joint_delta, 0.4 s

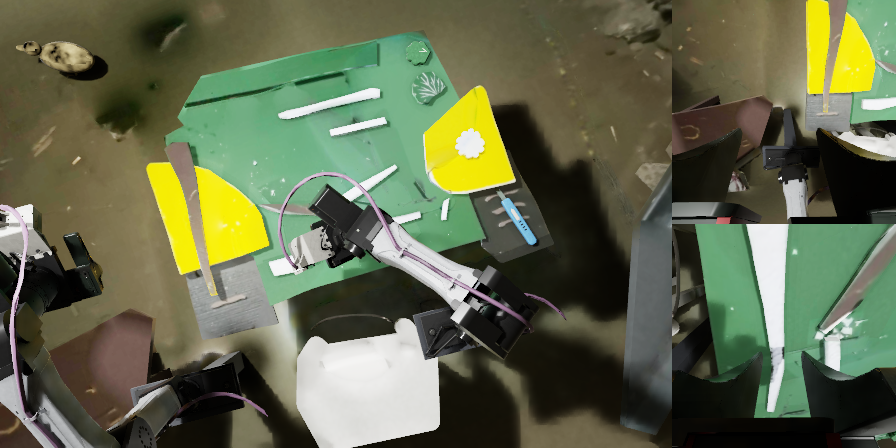R joints 39 97 62 -43 -14 -60, 242 -101 52, 1 31 -95, 98 17 7, 44. L joints 12 85 111 -88 6 10, 272 358 317, 48 0 -88, 1 -100 0, 86. Camera 163 -63 1210, 9 -2 -100, -25 -97 -1

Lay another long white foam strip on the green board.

R500497486507495499501 L500500500500500500501
